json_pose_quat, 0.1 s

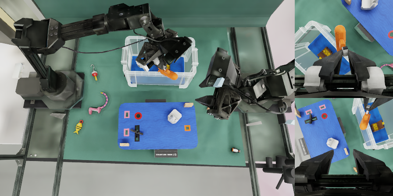R -119 -124 351, 18 54 -82, 95 -32 0, 43. L -2 -17 294, -22 -30 -93, -74 67 -4, 8. Camera -302 24 873, 30 2 -95, 2 -100 -1
{"right": {"position": [-0.119, -0.124, 0.351], "rotation": [0.175, -0.775, -0.556, -0.245], "gripper": 0.043}, "left": {"position": [-0.002, -0.017, 0.294], "rotation": [0.165, 0.395, -0.899, 0.093], "gripper": 0.008}}

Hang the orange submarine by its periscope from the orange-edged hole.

{"right": {"rotation": [0.174, -0.775, -0.557, -0.244]}, "left": {"position": [-0.029, -0.027, 0.309], "rotation": [0.211, 0.423, -0.875, 0.107], "gripper": 0.000}}
